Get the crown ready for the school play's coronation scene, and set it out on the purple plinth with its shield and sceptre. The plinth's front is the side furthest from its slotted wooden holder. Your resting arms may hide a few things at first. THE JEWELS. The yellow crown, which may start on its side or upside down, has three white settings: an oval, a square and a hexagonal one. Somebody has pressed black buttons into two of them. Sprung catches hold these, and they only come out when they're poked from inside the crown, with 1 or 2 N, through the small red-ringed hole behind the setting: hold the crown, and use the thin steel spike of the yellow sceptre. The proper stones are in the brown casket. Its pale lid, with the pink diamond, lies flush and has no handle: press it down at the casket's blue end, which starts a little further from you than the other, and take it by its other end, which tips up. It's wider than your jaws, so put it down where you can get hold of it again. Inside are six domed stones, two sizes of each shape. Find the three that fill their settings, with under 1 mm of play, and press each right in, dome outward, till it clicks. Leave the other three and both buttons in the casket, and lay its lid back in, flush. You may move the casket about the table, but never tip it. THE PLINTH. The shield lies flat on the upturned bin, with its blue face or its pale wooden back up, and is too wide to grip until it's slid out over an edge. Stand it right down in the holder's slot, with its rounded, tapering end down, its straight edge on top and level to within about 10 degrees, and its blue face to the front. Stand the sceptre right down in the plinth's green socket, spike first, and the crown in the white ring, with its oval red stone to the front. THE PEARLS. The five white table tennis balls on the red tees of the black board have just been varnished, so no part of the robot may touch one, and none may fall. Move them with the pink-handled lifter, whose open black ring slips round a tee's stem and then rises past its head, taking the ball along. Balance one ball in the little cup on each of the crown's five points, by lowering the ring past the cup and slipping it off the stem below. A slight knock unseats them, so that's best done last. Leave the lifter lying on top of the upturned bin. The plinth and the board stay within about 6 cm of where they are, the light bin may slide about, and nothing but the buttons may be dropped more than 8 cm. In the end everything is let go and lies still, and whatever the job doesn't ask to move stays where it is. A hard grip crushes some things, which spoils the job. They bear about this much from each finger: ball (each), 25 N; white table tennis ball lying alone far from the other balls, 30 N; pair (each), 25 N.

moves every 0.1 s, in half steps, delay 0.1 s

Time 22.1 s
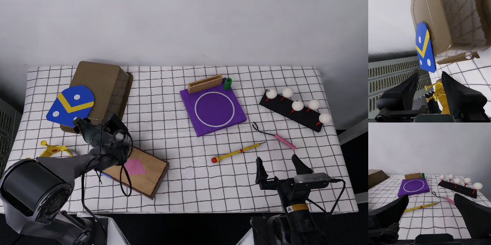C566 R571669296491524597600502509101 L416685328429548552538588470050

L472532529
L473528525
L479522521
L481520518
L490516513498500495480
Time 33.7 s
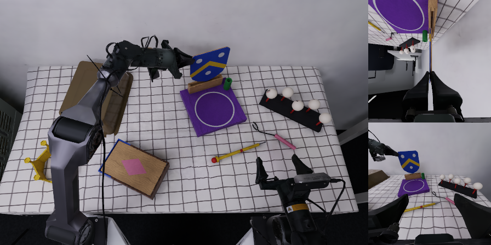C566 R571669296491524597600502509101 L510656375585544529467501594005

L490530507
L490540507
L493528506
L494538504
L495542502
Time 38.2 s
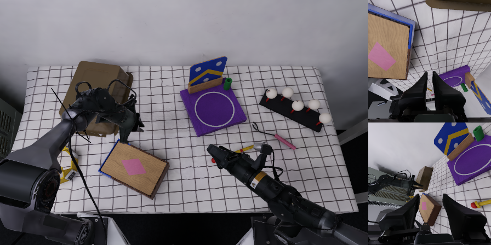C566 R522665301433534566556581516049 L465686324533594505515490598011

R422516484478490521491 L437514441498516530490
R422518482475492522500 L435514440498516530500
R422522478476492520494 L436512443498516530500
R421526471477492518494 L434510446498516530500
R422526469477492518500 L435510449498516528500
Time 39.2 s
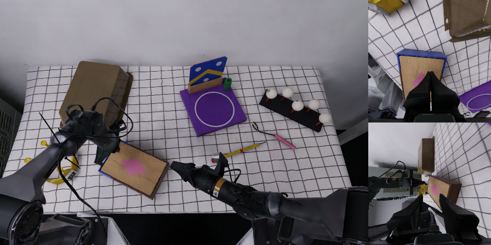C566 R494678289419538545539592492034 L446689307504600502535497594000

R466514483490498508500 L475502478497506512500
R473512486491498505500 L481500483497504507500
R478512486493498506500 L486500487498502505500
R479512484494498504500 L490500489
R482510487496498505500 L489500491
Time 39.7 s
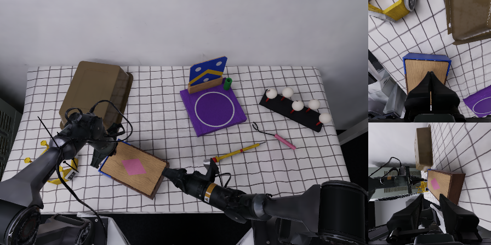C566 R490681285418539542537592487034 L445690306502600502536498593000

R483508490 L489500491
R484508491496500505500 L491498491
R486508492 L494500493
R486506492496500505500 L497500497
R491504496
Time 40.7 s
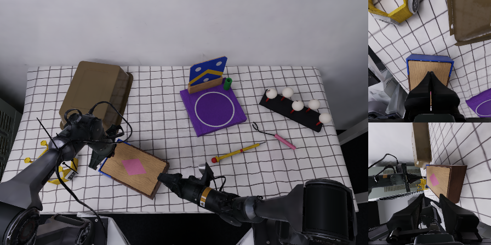C566 R487683283417538540535592484034 L444690305500600500537499593000

R496498500
hold
hold
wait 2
L499516502
L497532501498498499500
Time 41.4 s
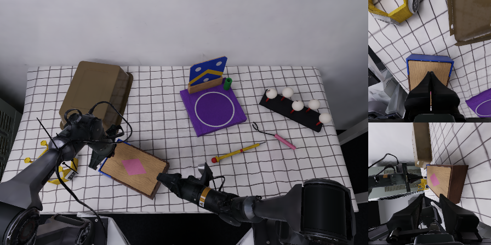C566 R486683283416538540534593484034 L444690304500600500537500593000

L497532501
L500534504
L501532507
L501530507
L502526505502500496500
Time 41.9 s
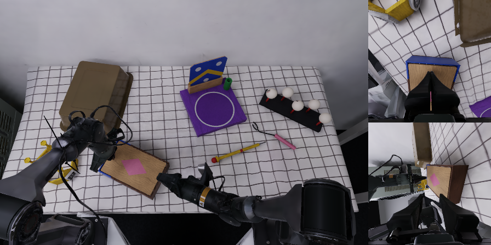C566 R486683283416538540534593484034 L443695304500600499537501593000

L502526505
L502522505
L504524506
L504524506
L504524506
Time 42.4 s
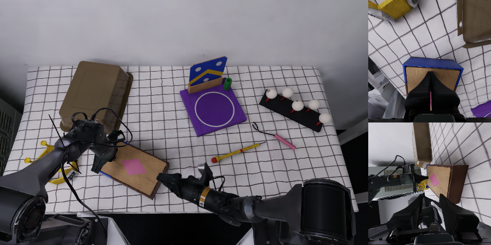C566 R486683283416538540534593484034 L443698304500600499536501593000

L505518504
L505514504
L503510503
L503510503
L503510503
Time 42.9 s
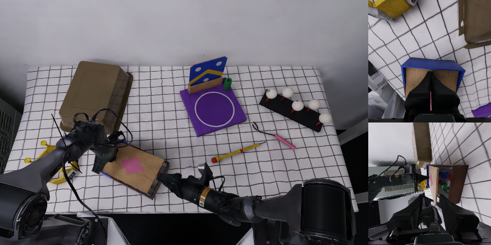C566 R486683283416538540534593484034 L443700304500600499536501593000

L503510503
L503508503
L503504503
hold
hold
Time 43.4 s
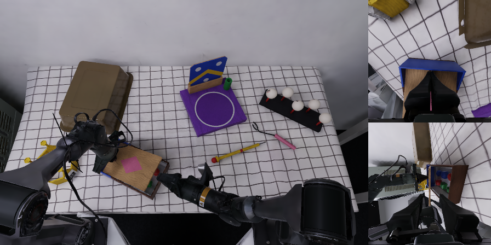C566 R486683283416538540534593484034 L443700304501600499537500593000

R487504509499502497500
R474506519499504497500
R465514524
R468520523498504495500
R478520521498504495500
R483518519
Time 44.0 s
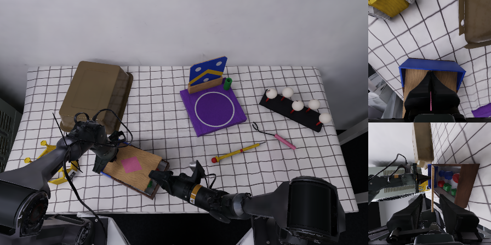C566 R479684285416538540534593484034 L443701304501600499537500593000

R486516516
R489516515
R492514512
R492512512
R491512511
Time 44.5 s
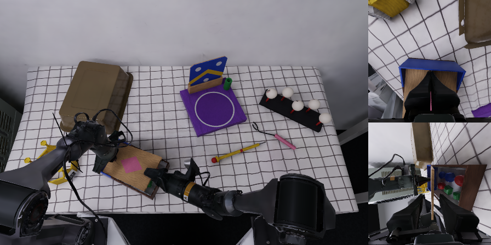C566 R476686288417538541534592483034 L443701304501600499536500593000

R489512510
R494512508
R499510506499500497466
R503508503499500497466
R503506503499500497482
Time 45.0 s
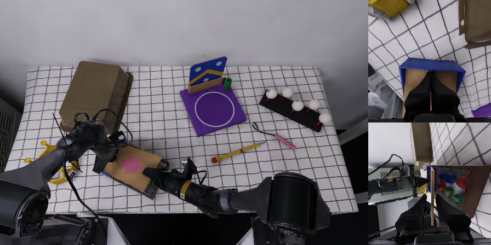C566 R474687288418539541535592483005 L443701304501600499536500593000

R503502503
R503502503
hold
hold
hold
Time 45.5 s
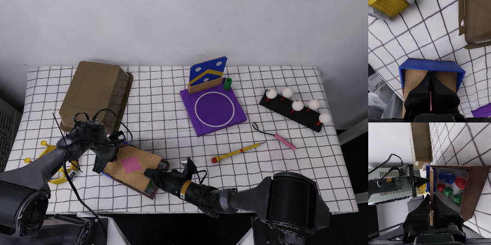C566 R474687289417539541535592483005 L443701304501600499536500593000

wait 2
L495476502
L489450504
R507486494 L480430506498506499514
R512468488500498500497 L467416505500512500506
R520456485 L454438499499528502500
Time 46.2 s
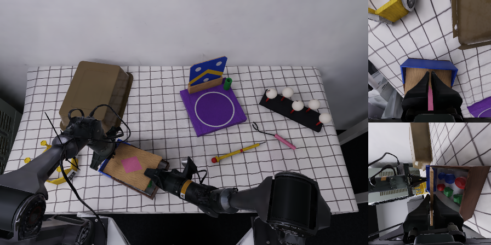C566 R476685288418541540536591482005 L440693307502600500540499592005

R523448484 L447464496499540502500
R525440483 L446482493498548504506
R530436483 L446486493501552503507
R505442509503504503496 L447488491501552503507
R478452534502508505496 L447490487501550503500
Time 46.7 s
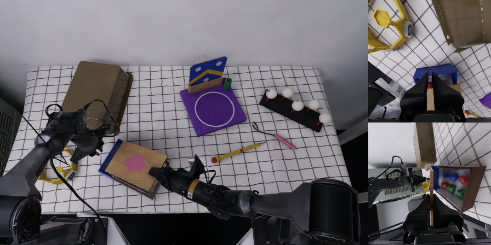C566 R479675288418541541536591481005 L429691307501600500567499574011

R471466535504508506496 L462490487499536502500
R480474524504506506496 L462490487501538503500
R490488508 L458492486501542503500
R495492502 L451492482501550503508
R495492502 L449492481501552503508
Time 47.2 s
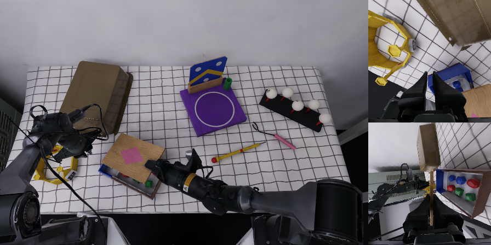C566 R477673291419540544534592480005 L422692306501600499584500555016

R474488523505502504497 L457492483501544503506
R454486547506506507496 L465490484501536503500
R443484562507508510496 L471490487501530503500
R459488543506504507497 L480490491502520501500
R459488543507504510497 L483490490502518501500
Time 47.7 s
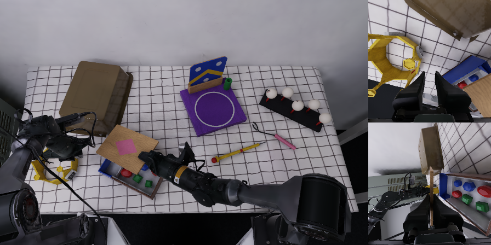C566 R470672300421537548532593480005 L415692303501600498595500532021

R453488551506504511496 L483490490502518501500
R445486563508504512496 L483490490501520503500
R443484568509504515496 L483490490501518503500
R442484570510502516496 L483492490501516503500
R444486571510502516496 L483492490501516503500
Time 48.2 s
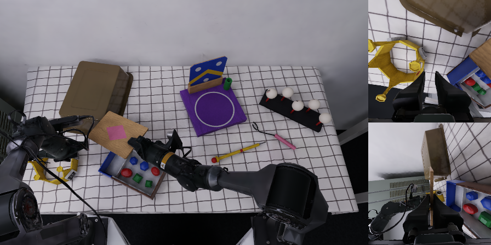C566 R460674312421533551527594481005 L412692302501600498598499521021

R462484546509500513496 L487490490501512503500
R462486544509498515496 L489492491501510503500
R456488553510498516496 L487492490501510503500
R449488565511496518496 L484490491501512503500
R462486544510496516496 L488490492501510503500
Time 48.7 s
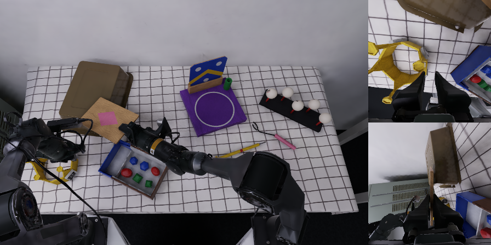C566 R452676325419526553521597485005 L410693301501600498599499514021

R462488544510494516497 L489490491501510503500
R459494552512490517496 L487490490501512503500
R452496562513488519496 L485492489502514501500
R455506561513482519497 L489490491502510501500
R459510552511480518496 L494490493501506503500
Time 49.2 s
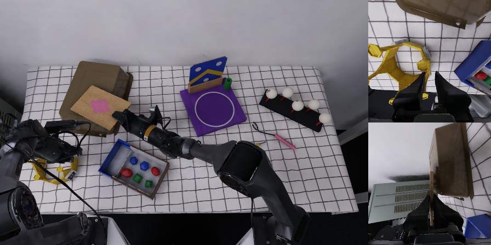C566 R444681339414516549513599491005 L408693301501600499600499506021

R464508536510480516497 L498490495
R474510519508484512496 L498490495
R480508506506486511496 L498490495
R486502498505490509496 L497490497
R490506493504494506514 L497490497
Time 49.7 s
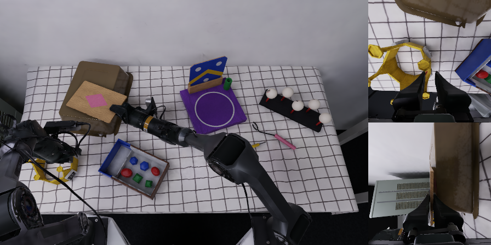C566 R440685345410510543509599495005 L408693301501600499600499506021

R492510490503496503500 L500494496
R492512490503496503496 L499496497
R492506490505496504490
R493500492504496506507
R494510493503498503509
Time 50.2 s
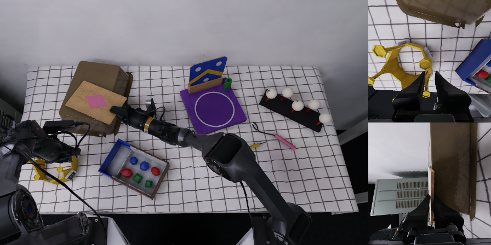C566 R440689344410509542508600495011 L407692301500600500600500505021

R494512493503498503505
R494502493
R494498493
R496498494
R496498494
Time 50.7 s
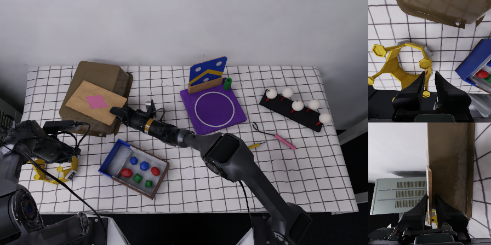C566 R440690344409508541507600496014 L407692300500600500600500505021

R496500494
R498500495
hold
hold
hold
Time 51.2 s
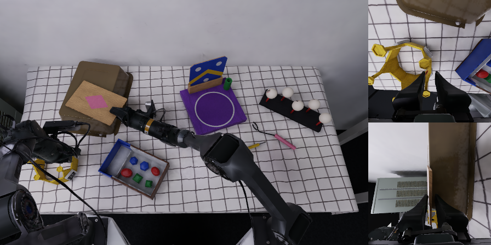C566 R440690344409507541506600497014 L407692300500600500600500506021

hold
R512500492498500499510 L502516501
R528500486498500499510 L504532502500502500500
R539500482499500497509 L502540501
R542498484498500499505 L501540503
R541498488 L498532504
R534496493 L500526504
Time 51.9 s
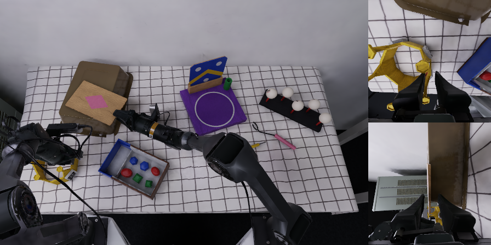C566 R446690340409507540506600497028 L408697300500600499600500505021

R528496495 L501522503
R523496497 L501520503502502501500
R523496497 L501520503
R523496497 L500520500
R523494497 L500520500
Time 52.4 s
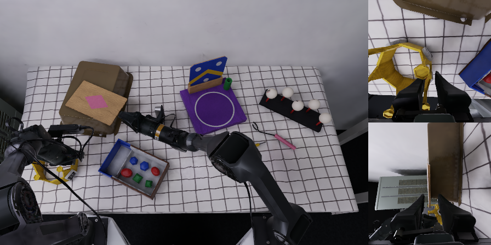C566 R449690338409507540506600496028 L408699300499600500600501505021

R521494496 L502518501
R516494498 L501516503
R511494500 L502512501
R505494502 L502512501
R505494502 L502510501
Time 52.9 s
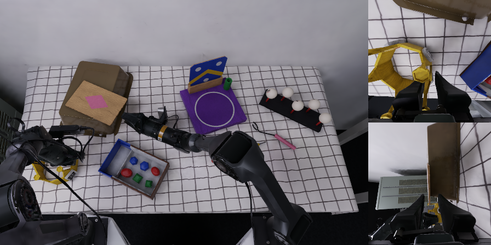C566 R451690338409508540506600496028 L408700300499600500600501505021

R505494502 L502510501
R502496501 L502508501
L500506500
hold
hold
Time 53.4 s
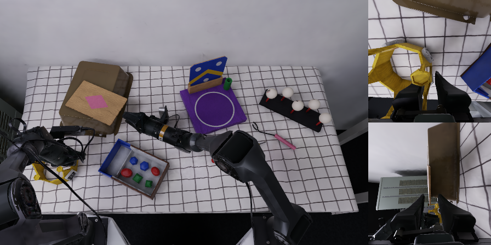C566 R452689338409508541506600496028 L408701300499600500600501505021

hold
hold
L500502500
L502504501
hold
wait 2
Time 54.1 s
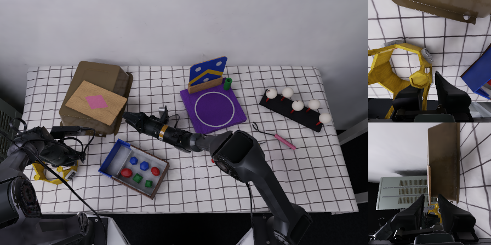C566 R452689338409508541506600496028 L408701300499600500600501505021

hold
L500500500499500502479
L500500500499500502479
L501500498497500501494
hold
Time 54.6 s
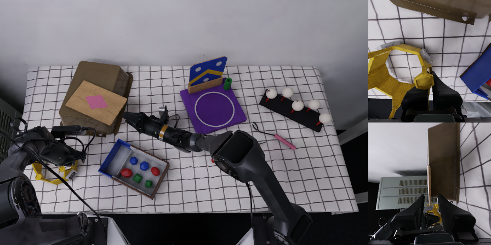C566 R452689338409508541507600496028 L408701301499600500600501505005

hold
hold
L497480497
L497460497
L496442500502500501496
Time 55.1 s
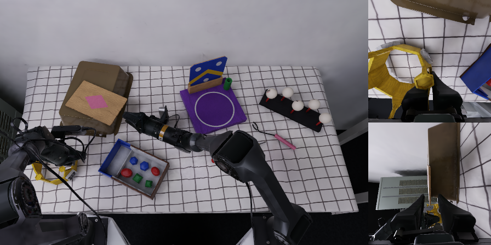C566 R452689338409508541506600496028 L408700300499600498600501504005

L497430503
L496446505
L497466503
L497480503
L497484503
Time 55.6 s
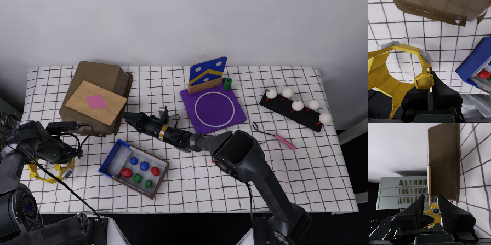C566 R452689338409508541507600496028 L408694300500600499600500504005

L496484505
L496488505
L497492503
L499496502
hold
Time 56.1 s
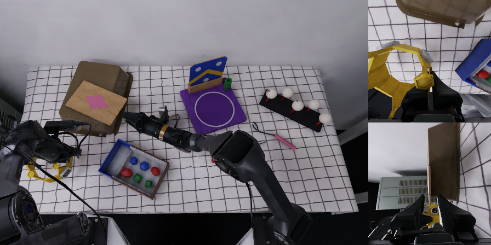C566 R452689338409508541507600496028 L408692301499600500600501505005

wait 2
R504494506508502493500 L506492507501506507496
R507490510515504487500 L510484511504512515496
R513484515524504476500 L518472519508522526496
R519484517529506469500 L522466525512526532496
R526488520532506464500 L527468528515528535496
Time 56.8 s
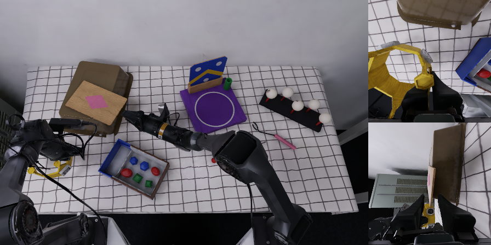C566 R453685340411513543519598511028 L411687303485599506599516493005

R530494520531506461500 L532470527517530536496
R535502520529506460500 L537476525518532532496
R536504518529504460500 L541482525521534531496
R539508515528504458500 L548486526523536528496
R540510514528502458500 L552488526523536526496
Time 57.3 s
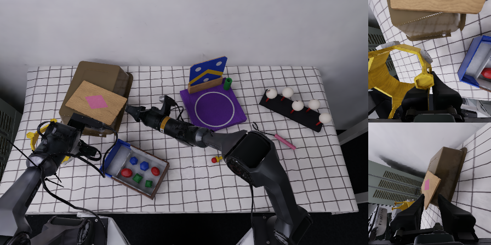C566 R458683343416524548542586530028 L418682307467592521589538475005

R543512513526500457500 L559490525525538522496
R545514512524500456500 L564492524527540519496
R547516508522498455500 L569494522528542515496
R548518506522498455500 L573496518527542512496
R550522505521496454500 L574500511525542509496
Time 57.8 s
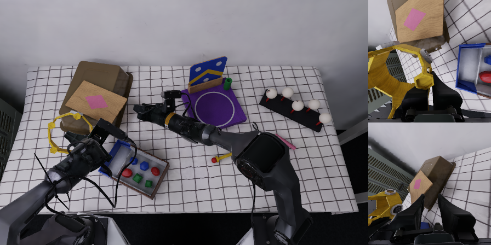C566 R466683345424538552563562547028 L431680311463581546573556461005

R552524502519494454500 L574504505523542508496
R555526501517494453500 L578510498519544506496
R555526499517492453500 L581516491519546506496
R557526495515490452500 L579524481515548507496
R558528493512490453500 L575530475512548508496
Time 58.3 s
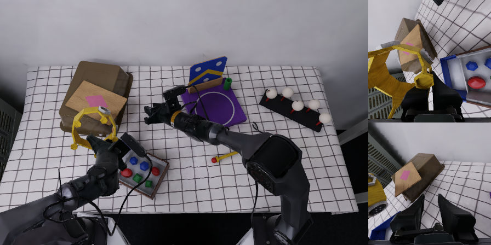C566 R475686345435553554575531559028 L447681311478571567556566449005

R561528490510488454505 L558534474507542510496
R562528489510486454505 L547534473503536508496
R563530487508486453500 L528526482501522507496
R564530485509482451500 L514518489500512504496
R564530480507480450500 L503514493498506504496
